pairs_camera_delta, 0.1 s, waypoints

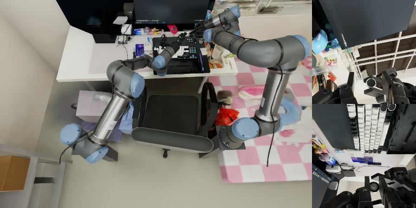R 254 -502 1200, -76 19 62, -3 95 -32, 15. L 205 -490 1200, 60 -72 34, 13 -33 -94, 42. Camera 1101, -1 -42 -91

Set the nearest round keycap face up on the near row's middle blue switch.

R: position x=+0 y=+0 z=+0 rotation rx=-0.1 ry=+0.2 rz=+0.1 grip=-15 | L: position x=+11 y=-3 z=+2 rotation rx=-0.1 ry=-0.1 rz=-0.1 grip=-1
